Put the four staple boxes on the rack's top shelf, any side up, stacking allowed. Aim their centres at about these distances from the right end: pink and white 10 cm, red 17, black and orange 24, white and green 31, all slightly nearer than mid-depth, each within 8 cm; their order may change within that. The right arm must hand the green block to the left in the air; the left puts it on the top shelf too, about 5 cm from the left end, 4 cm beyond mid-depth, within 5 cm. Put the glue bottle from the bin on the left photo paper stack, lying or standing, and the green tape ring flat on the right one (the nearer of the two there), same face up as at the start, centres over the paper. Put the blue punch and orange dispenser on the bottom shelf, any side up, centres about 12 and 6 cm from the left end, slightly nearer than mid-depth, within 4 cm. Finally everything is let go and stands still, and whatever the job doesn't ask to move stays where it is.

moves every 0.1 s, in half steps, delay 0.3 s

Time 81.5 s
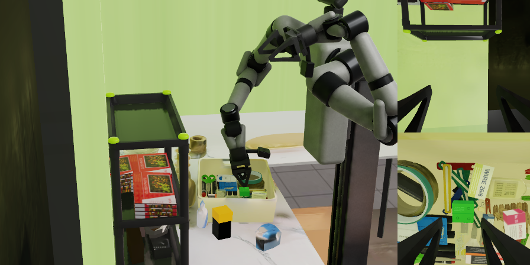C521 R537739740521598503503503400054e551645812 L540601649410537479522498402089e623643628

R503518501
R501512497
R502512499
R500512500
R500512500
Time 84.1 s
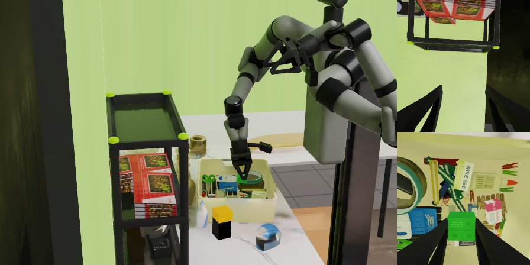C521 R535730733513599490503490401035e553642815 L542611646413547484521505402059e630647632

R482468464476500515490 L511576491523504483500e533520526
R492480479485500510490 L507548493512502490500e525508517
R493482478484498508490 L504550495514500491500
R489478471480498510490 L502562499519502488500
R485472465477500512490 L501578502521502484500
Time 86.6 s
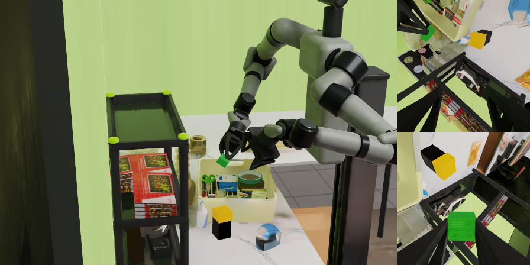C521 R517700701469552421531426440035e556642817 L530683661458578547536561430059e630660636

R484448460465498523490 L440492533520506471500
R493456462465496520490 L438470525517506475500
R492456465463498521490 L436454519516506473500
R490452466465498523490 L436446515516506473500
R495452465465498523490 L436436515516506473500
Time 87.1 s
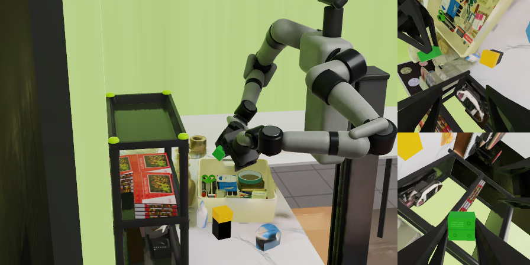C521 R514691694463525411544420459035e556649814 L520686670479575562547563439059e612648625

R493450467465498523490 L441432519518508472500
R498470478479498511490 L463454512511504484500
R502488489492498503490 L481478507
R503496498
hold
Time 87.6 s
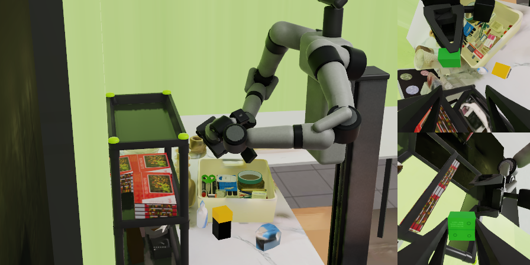C521 R511680686462492408559421482035e557659807 L507675674502568573560558445059e590640625

hold
L502508522
L503514538
L505516542
L502508525e499490498
L505510523e498486497
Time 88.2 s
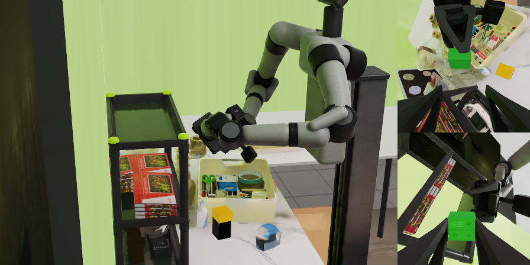C521 R511679685462490408560421484035e557660806 L506675677502568573561557445059e588640626

L506510517
L504506510
L504506514
L503508512
L505508511
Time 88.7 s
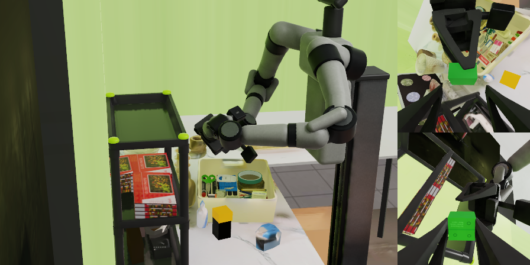C521 R511679685463490408560421484035e557660806 L507677684503567574561558446059e588641626

L506506513
L505508511
L504508510
L503506508500500500462
L503502505500502500462
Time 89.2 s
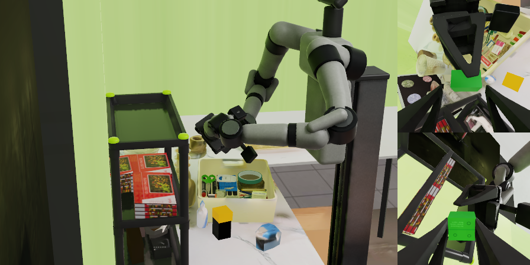C521 R511679685463490408560421484035e557660806 L508678686502567574561558446059e589641626

L502502503500502500475
L501502502500500500489
L501502502500500500489
L501502502500500500489
hold
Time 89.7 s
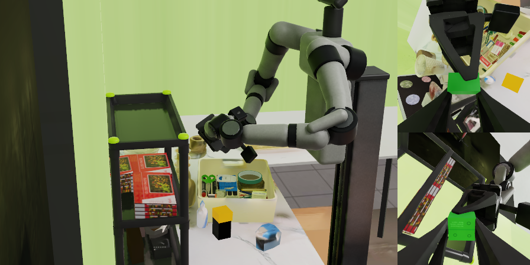C521 R511679685462490408560421484035e557660806 L508679687502568574561558445033e589642626

hold
hold
hold
R500500500500500500525
R500500500500500500525
R500500500500500500519
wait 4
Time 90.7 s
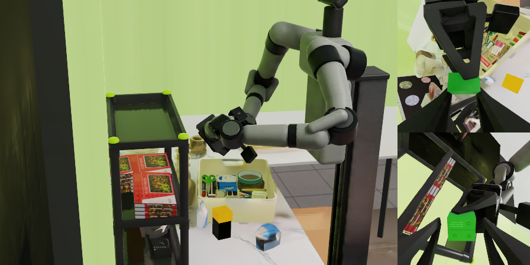C521 R511679685462490408560421484058e557660806 L509680687502568574561558445033e589642626

R511504524 L493488481
R520508546 L487476461
R507506555503502493500 L483464444494498502490
R488500548505502490500 L480450439489498505490
R477488543504502488500 L484446437486498504490
R470484538505500490500 L485448439483494504490
R467484533504500488500e501474523 L487444442482494505490
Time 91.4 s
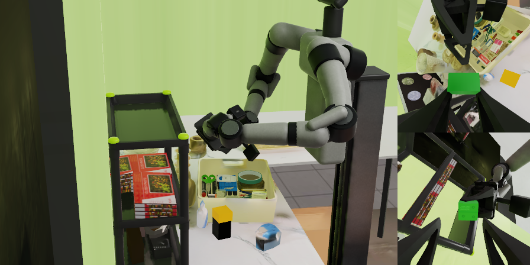C521 R513680693462492408558421483058e559656811 L507675681502568573561557445033e588639625

R464482530502500489500e502478518 L487440442479492504490e504430488
R477488519502500492500 L490456459485496502490e502440492
R483496518502498489500 L489454460483494504490
R472486523501498487500 L486450452482490505490
R462478529502500489500 L487444446477490505490
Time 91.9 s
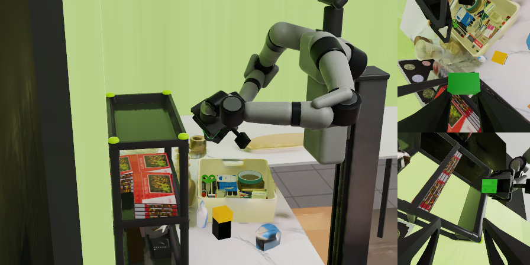C521 R506676701461498408552417480058e558648817 L503662668496578562561551439033e589627622

R472484520503500493500e502488511 L490454461483494504490
R477486519500498493500e504494510 L488454463482492505490
R475490523501498487500 L485450455479490504490e504450502
R472492530503498486500 L485442446475488506490e505444504
R472488523503500493500 L486450459483492506490
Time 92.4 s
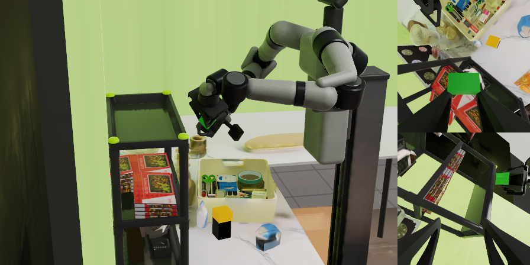C521 R500673706463502407546414479058e557643819 L500652660490585552563546437033e590617622

R471486525500500493500e503494508 L487458456482490505490
R470488531500500488500e504494510 L481458448476486503490
R466488536501500487500 L478450443474484504490
R470490535502498485500 L472440444473486510490e493458511
R460482542501500487500 L467450445472486508490e487460513
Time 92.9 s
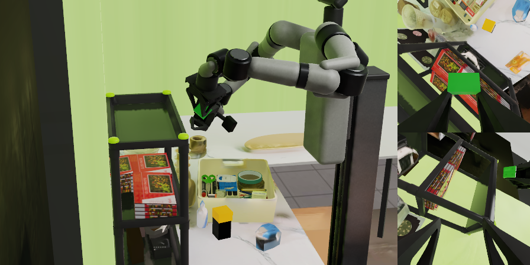C521 R493669712465506407539410480058e557640821 L497641650483592536566538436033e590607622

R463478538500500493500e503494508 L470460453477486505490
R468480539499498491500e505502508 L464464454478486507490
R473488543500498486500 L458474446474484507490
R479498537502500485500 L463480453478486507490e476480515
R472488542501500490500 L460486456479486504490e472478520
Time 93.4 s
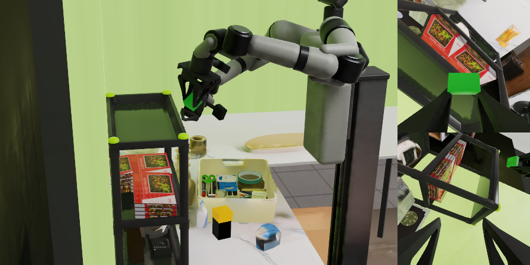C521 R485664720467509406532407480058e556636823 L489630637474596512572528437033e588600625

R471474544499498491500e503504505 L452486450475484506490
R473480543499500491500e508514505 L454486461480486506490
R479490542498502489500 L455494462480488506490
R487502544498498485500 L450496451477484508490e461492525
R478488544498500489500 L456500457480486506490e467486526
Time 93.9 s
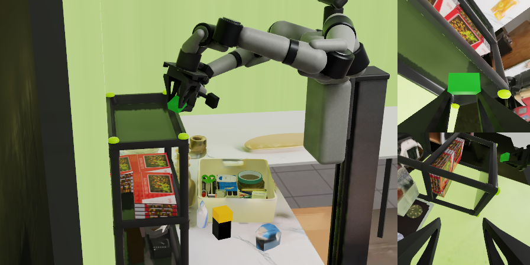C521 R479659730470512405524405481058e556634824 L479628624469594488579518442033e581598628

R477474546497500492500e504512502 L454502461480486506490
R480472546497500492500e506518501 L447504458475486506490
R481490545497502492500 L453510463480488506490
R493502538497498488500 L455522470482488505490
R488484545495500489500 L455532462483486506490
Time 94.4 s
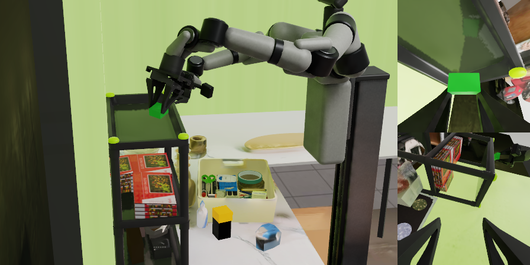C521 R474656741472513405517403482058e557634825 L468628612468588465586511449033e572598633

R485476543496500493500e501518497 L459536469484488505490
R487472546495500496500e502526496 L470546486492494503490
R488484545493502493500 L481550496
R498502537495500489500 L487548494499498498490
R494494525498500494500 L493530493
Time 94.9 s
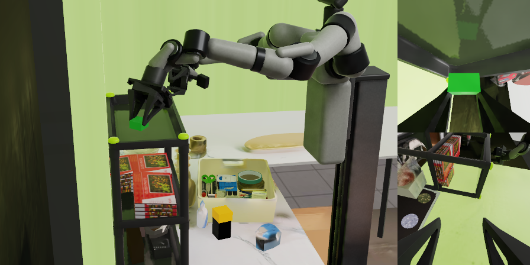C521 R471652752473513405511402483058e557635825 L457633603468579447590508457033e562602640

R496488519498500497500e499524491 L497512499500498500515
R496486519496500498500e501532490 L500502500501498502515
R495492522495500496500 L501500497503498501513
R500506514497500492500
R499496513
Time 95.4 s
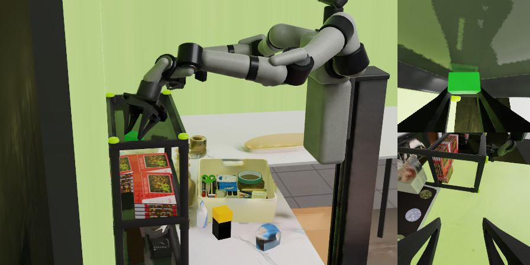C521 R470649760474513404507401485058e557637824 L455641603469578446590507457040e559606642

R498490511e498512494
R497492514e497514492
R496492512496500498500
R501502509
R499498506
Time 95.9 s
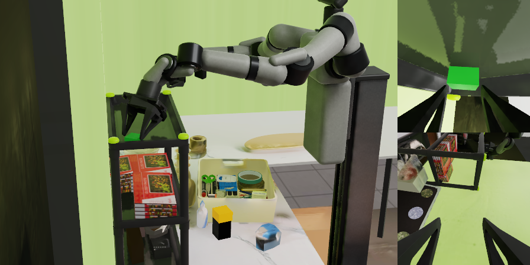C521 R469649764474513404504401486058e557639823 L455641602469578446590507458047e559606642

R498492501
R500494500
hold
hold
L507476507
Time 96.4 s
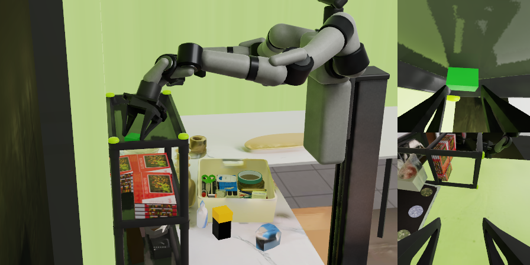C521 R469649765474512404503401487058e556640823 L455641602469579447591507458047e559606642

L511452514
L527424535498506497500
L544412548498510494500
L552442552499514491500
L555472546498514489500
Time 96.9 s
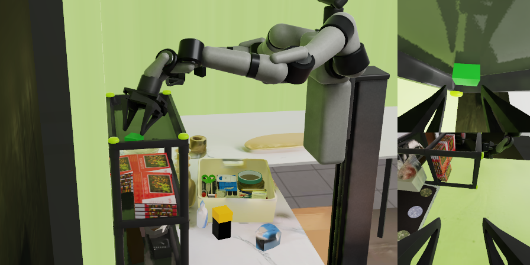C521 R469648765474511404502401488058e556640823 L456637606468580449590508457047e561604641

L555492546500514488500
L540500529501508490500
L540498529502508492500e535466495
L549504540501510490500e543460494
L552496552502514492500
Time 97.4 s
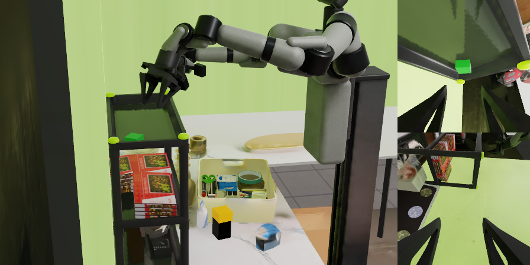C521 R469648765474511404502401488058e556640823 L466626620467582454583503445047e571597634

L534484535501510497500
L538498530501508494500
L547514541502512489500
L556518554502516489500e539470501
L541510531500508493500e529468505
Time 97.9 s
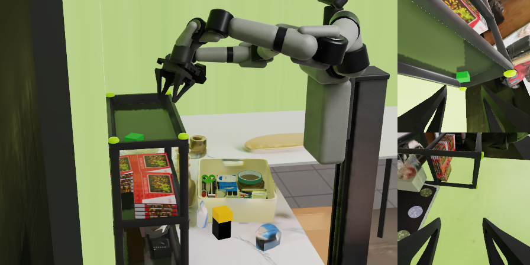C521 R469648765474511404502401488058e556640823 L476626630468585458578498437047e579591633

L535504532501508494500
L538508545503512493500
L548526557505516490500
L535522537503510493500
L530528533503508493500
